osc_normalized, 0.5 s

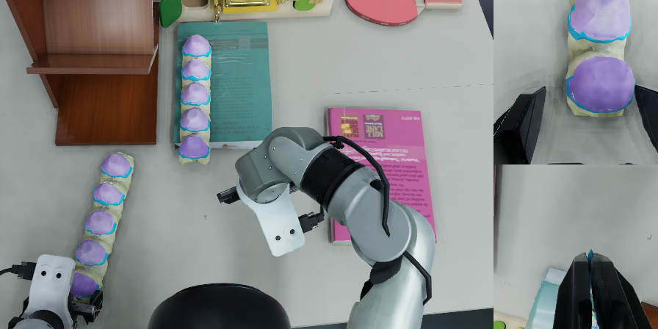R 315 -69 96, 17 -7 -98, -37 92 -13, 3. L 205 208 20, 61 -11 -78, -18 -98 0, 65. Camera 17 -2 854, 42 -5 -91, -3 -100 5

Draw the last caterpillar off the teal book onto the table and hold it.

[-0.027, -0.065, -0.020, -0.133, 0.003, 0.364, 1.00, 0.244, -0.166, 0.200, -0.056, -0.061, -0.075, -0.60]
